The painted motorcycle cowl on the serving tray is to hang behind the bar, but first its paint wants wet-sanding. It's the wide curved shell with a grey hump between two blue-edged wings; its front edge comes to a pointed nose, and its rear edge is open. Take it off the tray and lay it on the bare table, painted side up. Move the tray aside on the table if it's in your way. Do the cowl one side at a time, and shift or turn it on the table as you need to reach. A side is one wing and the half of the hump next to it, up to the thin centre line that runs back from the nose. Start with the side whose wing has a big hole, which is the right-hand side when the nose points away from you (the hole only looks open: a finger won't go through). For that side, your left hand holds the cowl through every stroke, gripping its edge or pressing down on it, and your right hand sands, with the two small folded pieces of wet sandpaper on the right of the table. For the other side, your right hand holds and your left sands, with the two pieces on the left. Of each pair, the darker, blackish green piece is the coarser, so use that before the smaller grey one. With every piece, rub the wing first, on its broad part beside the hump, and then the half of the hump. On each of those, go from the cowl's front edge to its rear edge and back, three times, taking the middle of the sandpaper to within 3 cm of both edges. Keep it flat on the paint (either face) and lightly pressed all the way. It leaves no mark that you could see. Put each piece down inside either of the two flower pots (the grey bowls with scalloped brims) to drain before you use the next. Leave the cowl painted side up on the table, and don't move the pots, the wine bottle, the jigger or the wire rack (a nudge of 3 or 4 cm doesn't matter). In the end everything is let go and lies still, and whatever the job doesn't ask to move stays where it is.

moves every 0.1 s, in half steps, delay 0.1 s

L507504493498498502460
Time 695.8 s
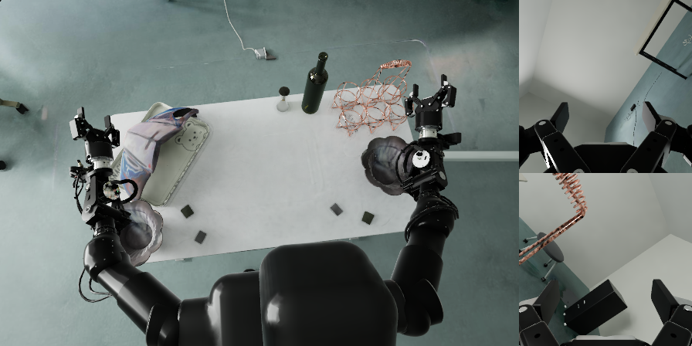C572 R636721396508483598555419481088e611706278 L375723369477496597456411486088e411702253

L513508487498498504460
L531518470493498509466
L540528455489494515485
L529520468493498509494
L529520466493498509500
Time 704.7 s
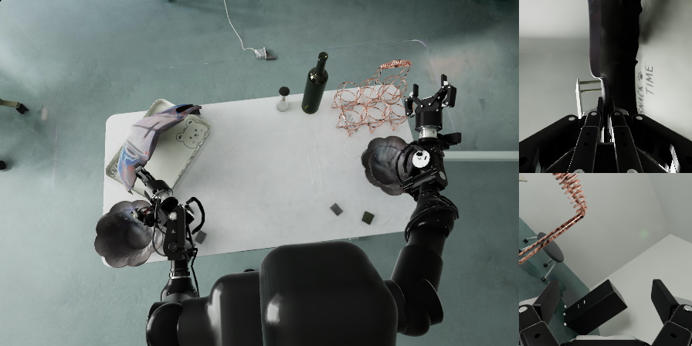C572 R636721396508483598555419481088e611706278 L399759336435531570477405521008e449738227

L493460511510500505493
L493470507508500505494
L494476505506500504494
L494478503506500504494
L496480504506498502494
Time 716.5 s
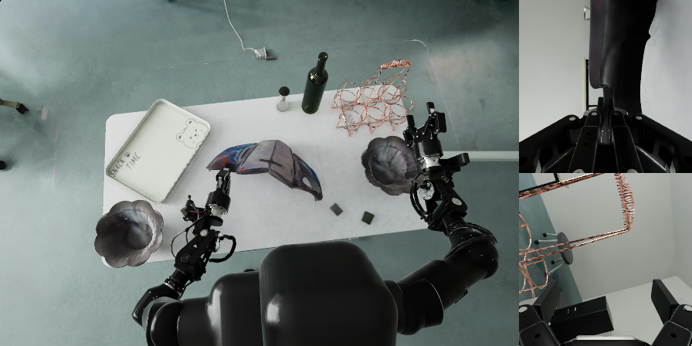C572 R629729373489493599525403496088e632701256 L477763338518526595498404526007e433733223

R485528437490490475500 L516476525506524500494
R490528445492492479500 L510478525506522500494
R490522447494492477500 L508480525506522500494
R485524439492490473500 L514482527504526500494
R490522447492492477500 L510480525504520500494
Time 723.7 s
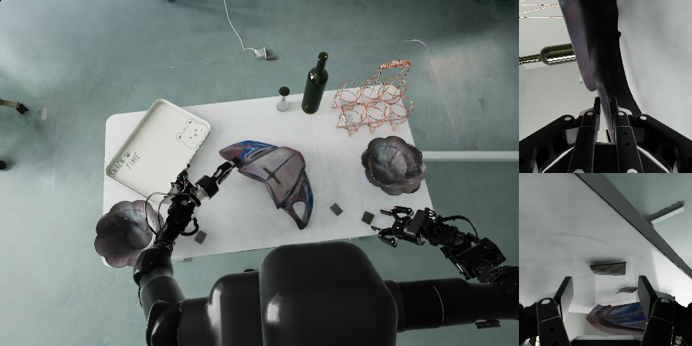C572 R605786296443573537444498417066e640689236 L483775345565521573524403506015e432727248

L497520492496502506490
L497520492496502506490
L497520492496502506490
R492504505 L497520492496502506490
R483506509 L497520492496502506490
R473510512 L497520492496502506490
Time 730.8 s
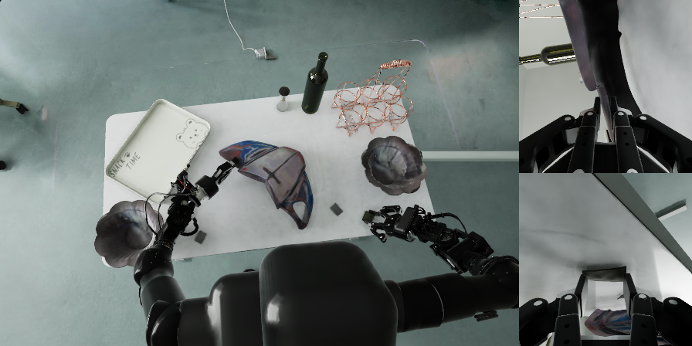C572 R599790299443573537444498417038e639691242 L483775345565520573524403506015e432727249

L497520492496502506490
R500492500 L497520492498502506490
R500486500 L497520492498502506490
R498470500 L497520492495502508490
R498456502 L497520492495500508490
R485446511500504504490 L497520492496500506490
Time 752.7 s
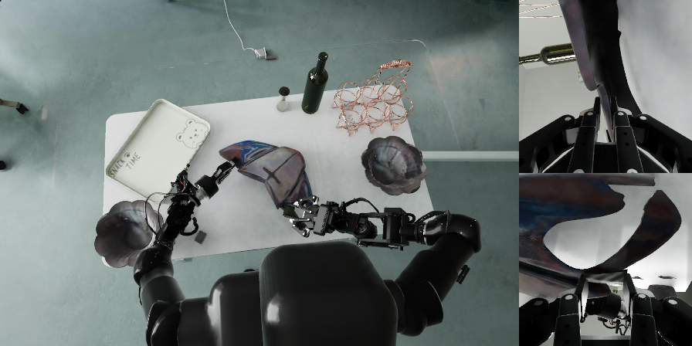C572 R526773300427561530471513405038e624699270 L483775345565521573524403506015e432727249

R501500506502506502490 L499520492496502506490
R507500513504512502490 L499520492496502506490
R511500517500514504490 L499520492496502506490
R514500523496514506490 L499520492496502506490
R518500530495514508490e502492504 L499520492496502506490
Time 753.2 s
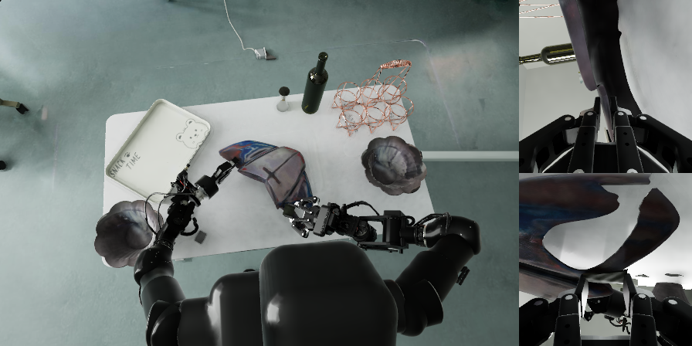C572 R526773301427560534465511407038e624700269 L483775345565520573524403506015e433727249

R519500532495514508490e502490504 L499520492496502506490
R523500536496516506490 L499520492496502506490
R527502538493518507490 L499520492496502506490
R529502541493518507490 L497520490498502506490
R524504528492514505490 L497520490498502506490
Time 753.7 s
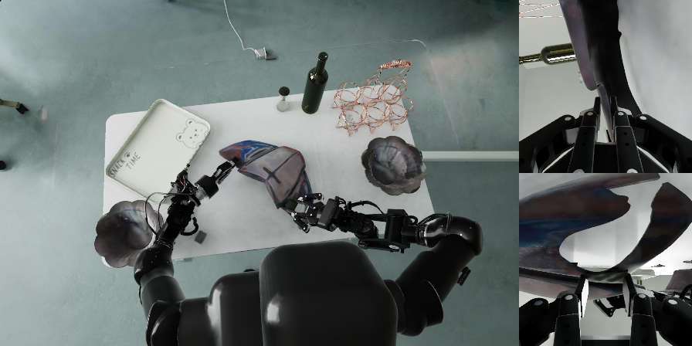C572 R529773305426556538454500411038e625700268 L483775345565520573523403506015e433727249

R524504528494514505490 L499520490496502506490
R524504528496516506490 L499520490495502508490
R526506528496516504490 L497520490495502508490
R524506526496514502490 L497520490498502506490
R524506524498514500490 L499520490498502506490
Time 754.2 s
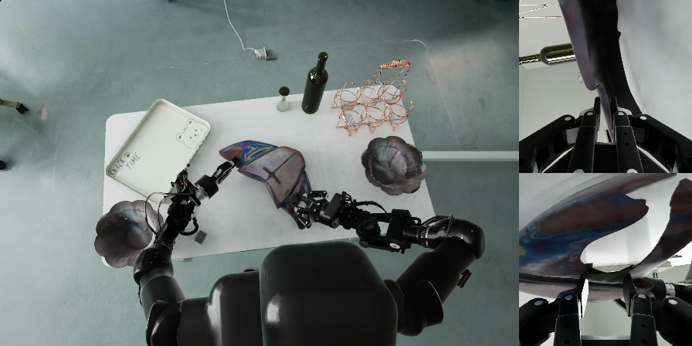C572 R532773310427554542446491417038e626701267 L483775345565521573524403506015e432726249

R526506524498516500490 L499520490496502506490
R528508526498518500490 L499520492496502506490
R528508524500516500490 L499520492496502506490
R528508524498516500490 L499520490496502506490
R528508524496516500490 L497520490496502506490
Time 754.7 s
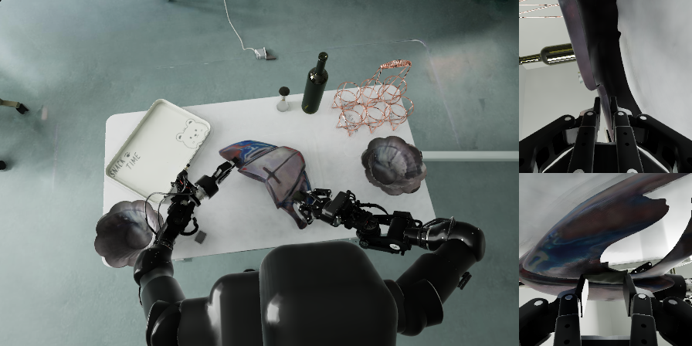C572 R536774313430553548437487423038e626702265 L483775345565521573524403506015e432727249

R528510524498516502490 L499520492496502506490
R528510522498516502490 L499520492496502506490
R528510520496516502490 L499520490496502506490
R528510522494516503490 L499520490496502506490
R528510520494516503490 L499520492496502506490
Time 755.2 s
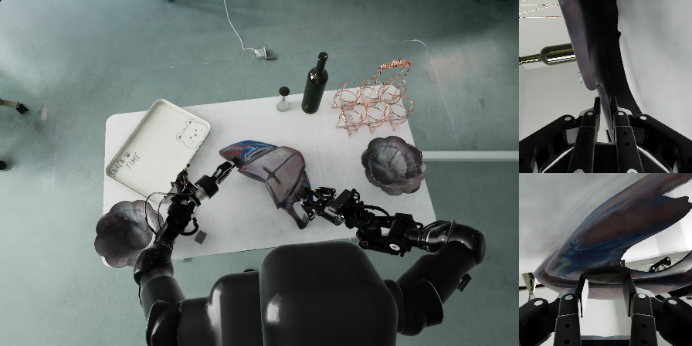C572 R540775317434553554430482431038e627703264 L483775345565521573524403506015e432727249

R527510518494512503490 L499520492498502506490
R523508514494510503490 L499520490498502506490
R525508516491508507490 L499520490496502506490
R521508514489506513490 L499520492496502506490
R523508514489506513490 L499520492496502506490
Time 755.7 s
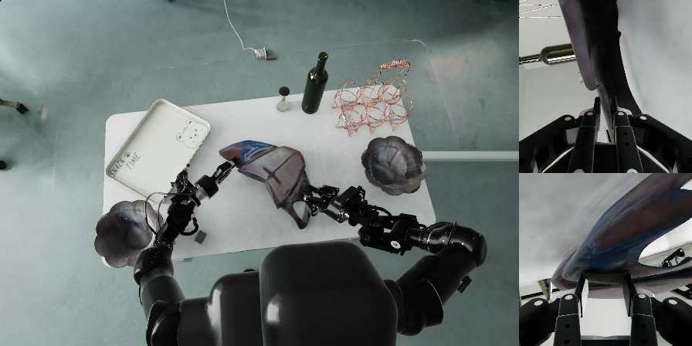C572 R543776320434552554427471438038e627703263 L483775345565521573524403506015e432727249

R517506509494506505490 L499520490496502506490
R511506507 L499520490496502506490
R506504502 L499520492496502506490
R506502502 L499520492496502506490
R506502502 L499520490496502506490
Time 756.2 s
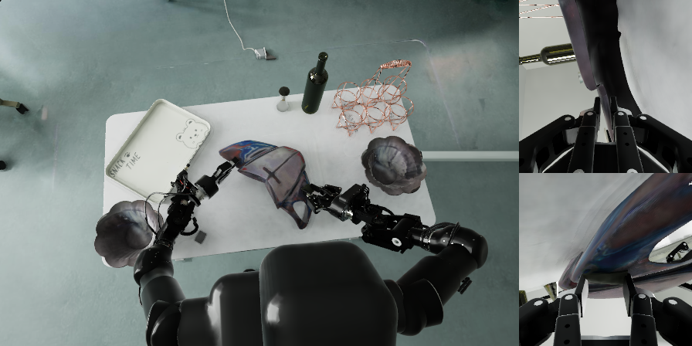C572 R545777321433551554427466441038e628703262 L483775345565521573524403506015e432726249

R506502502 L499520490496502506490
R506502502 L499520492498502506490
R506502502 L499520492498502506490
R506502502 L499520490496502506490
R506502502 L499520490496502506490
R506502502 L499520492496502506490
R506502502 L499520492496502506490
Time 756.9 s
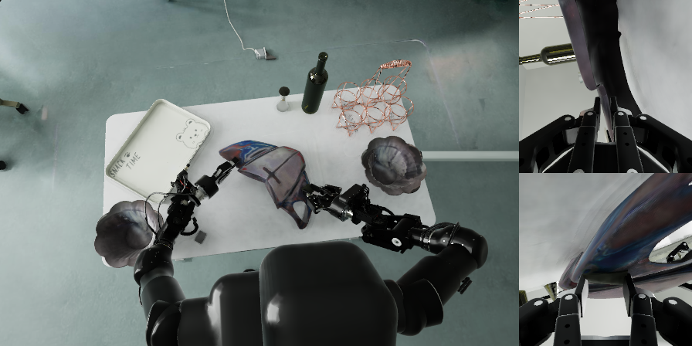C572 R545777321433551554427466441038e628703262 L483775345565521573524403506015e432727249

R504502502 L499520490496502506490
R504502502 L497520490496500506490
R504502502 L499520492496500506490
R504502502 L499520490498502506490
R504502502 L499520490498502506490
R504502502 L499520492496502506490
R504502502 L499520492496502506490
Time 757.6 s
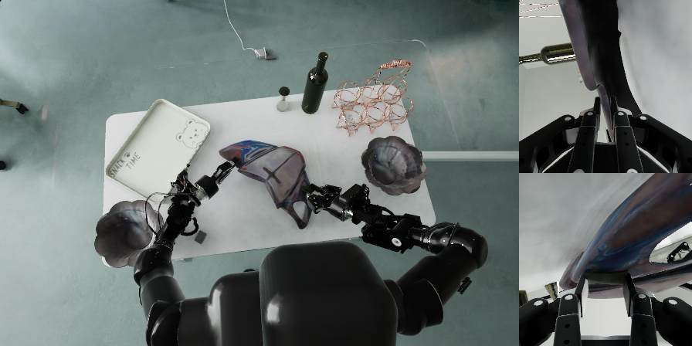C572 R545777321433551554427466441038e628703262 L483775345564521574524403506015e432727249

R504504502 L499520490496502506490
R504504502 L499520490496502506490
R504504502 L499520492496502506490
R504502502 L499520492496502506490
R504502502 L499520490496502506490
R504504502 L499520490496502506490
R504504502 L499520492498502506490
R504502502 L499520492498502506490
R504502502 L499520490496502506490
R504504502 L499520490496502506490
R504502502 L499520492496502506490
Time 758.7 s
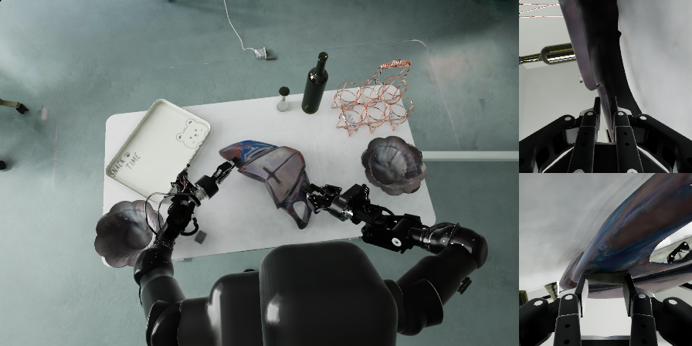C572 R545777321433551554427466441038e628703262 L483775345565521574524403506015e432727249

R504502502 L499520492496502506490
R504502502 L499520490496502506490
R504502502 L499520490496502506490
R504504502 L499520492496502506490
R502504502 L499520492496502506490
R502504502 L499520490496502506490
R504504502 L499520490496502506490
R504504502 L499520492498502506490
R502504502 L499520492498502506490
R502504502 L499520490496502506490
R504504502 L499520490496502506490
R504504502 L499520492496502506490
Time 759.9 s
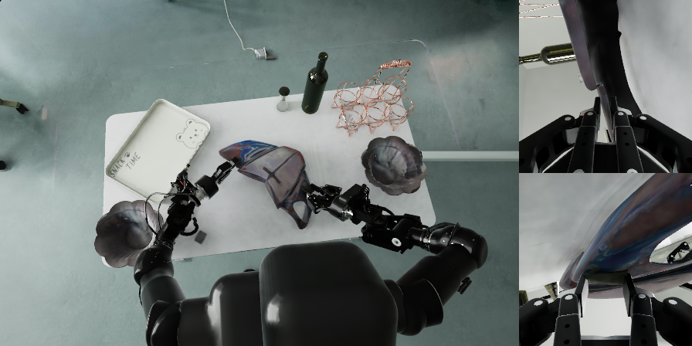C572 R545777321433551554427466441038e628703262 L483775345565521573524403506015e433727249

R504504502 L499520492496502506490
R502504502 L499520490496502506490
R502504502 L499520490496502506490
R504504502 L499520492496502506490
R504504502 L499520492496502506490
R504504502 L499520490496502506490
R504496502 L499520490498502506490
R504488502 L499520492498502506490
R508470499 L499520492496502506490
R510452499504502498490 L499520490496502506490
R535456491510508497490 L499520490496502506490
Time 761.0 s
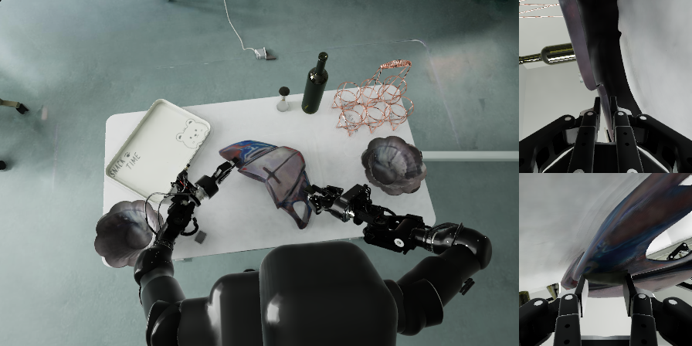C572 R547775320434553554425466443038e629701261 L483775345565520573524403506015e433727249

R554468480512514495490 L499520492496502506490
R550486478506512495490 L499520492496502506490
R550492478507512493490 L499520490496502506490
R560494477509514491490 L499520490496502506490
R558498473507514493490 L499520492496502506490
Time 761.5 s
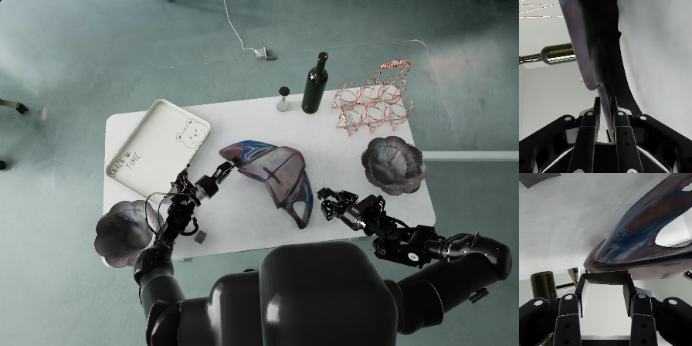C572 R559770314444553564418476448038e635695255 L483775345565520573524403506015e433727249

R558506475503512490490 L499520492496502506490
R558514473499512486490 L499520490496502506490
R554514476499510488490 L499520490496502506490
R548522478495508488490 L499520492496502506490
R552530478491508483490e506498476 L499520492498502506490
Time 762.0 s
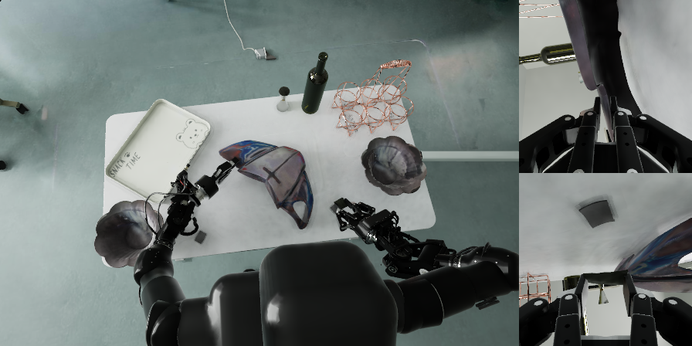C572 R574775307457559568411485457038e638691249 L483775345565521573524403506015e432727249

R550532480491508483490e506500476 L499520490498502506490
R544530480491508487490 L499520490496502506490
R536526483493506489490 L499520492496502506490
R531520491497506490490 L499520492496502506490
R525516494497504492490 L499520490496502506490
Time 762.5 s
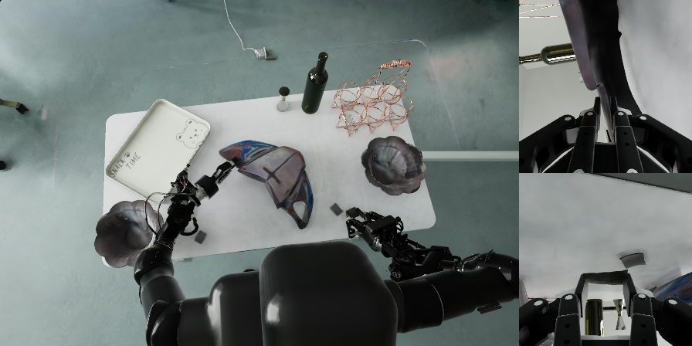C572 R585784301471570565407495464038e639691245 L483775345565520573524403506015e433727249

R508508499 L499520490496502506490
R504506502500502500490 L499520492496502506490
R504508500500502500490 L499520492496502506490
R504508500500502498490 L499520490496502506490
R502506502 L499520490498502506490
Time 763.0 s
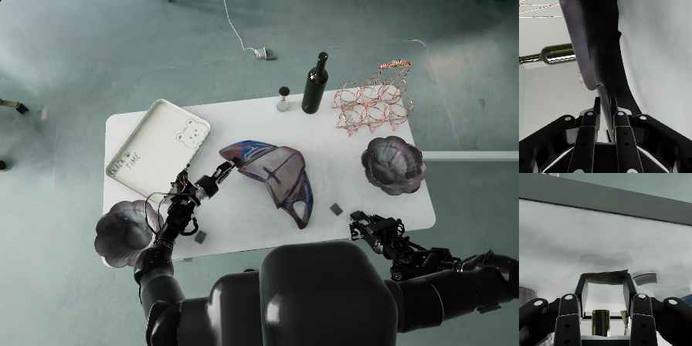C572 R590788299476573563406498466038e638692245 L483775345565520573524403506015e433727249

R498506506 L499520492498502506490
R496508506e499514490 L499520492496502506490
R493506507e499514488 L499520490495502508490
R494502501500500502514 L499520490495502508490
R494498503502500502505 L499520490498502506490
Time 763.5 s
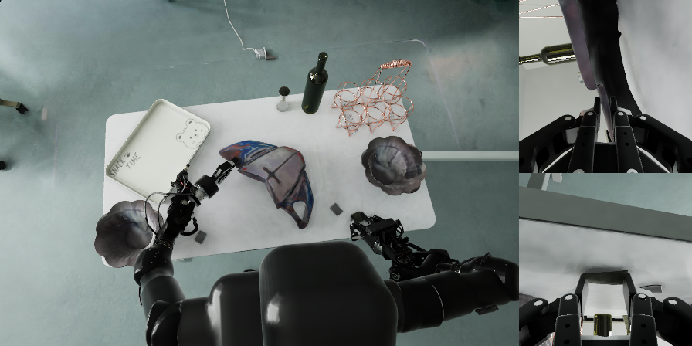C572 R590790299477574563406499467038e638694244 L483775345565521573524403506015e432726249

R494496505 L499520492496502506490
R493494507 L499520492496502506490
R496494506 L499520490496502506490
R496494506 L499520490496502506490
R496496506 L499520492496502506490
R496494506 L499520492496502506490
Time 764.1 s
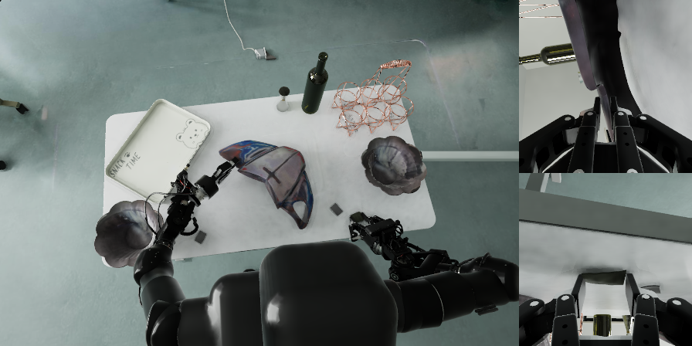C572 R590791299476573564406499467042e638694244 L483775345565521573524403506015e432727249

R498494504 L499520490496502506490
R500494502 L499520490496502506490
L499520492496502506490
L499520492498502506490
L499520490498502506490
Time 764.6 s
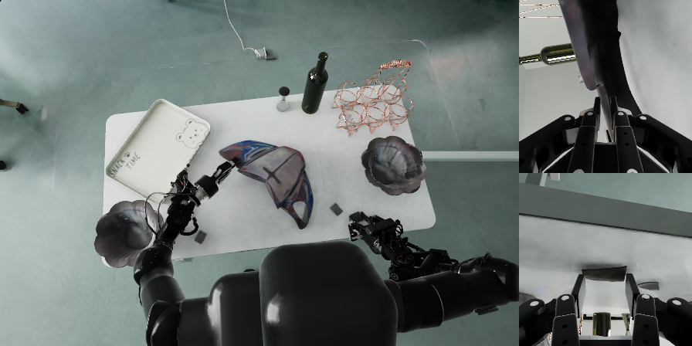C572 R589790299476573564406498466042e638694244 L483775345565521573524403506015e432726249

L499520490496502506490
L499520492496502506490
L499520492496502506490
L499520490496502506490
L499520490496502506490
L499520492496502506490
L499520492496502506490
L499520490496502506490
L499520490496500506490
R500502500 L499520492496502506490
L499520492498502506490
L499520492498502506490
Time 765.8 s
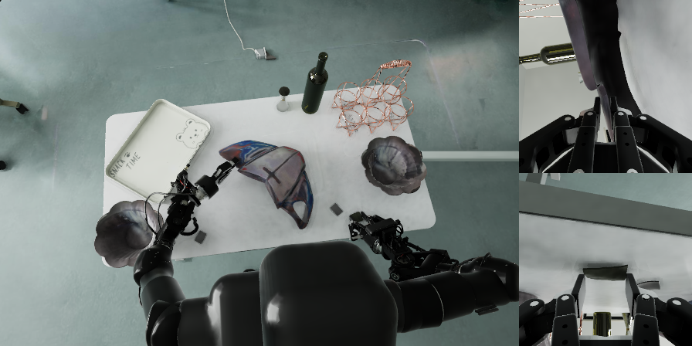C572 R590790299476573564406498467042e638694244 L483775345565521573524403507015e432727249

L499520490498502506490
L499520490496502506490
L499520492496502506490
L499520492496502506490
L499520490496502506490
L499520490498502506490
L499520492498502506490
L499520492496502506490
L499520490496502506490
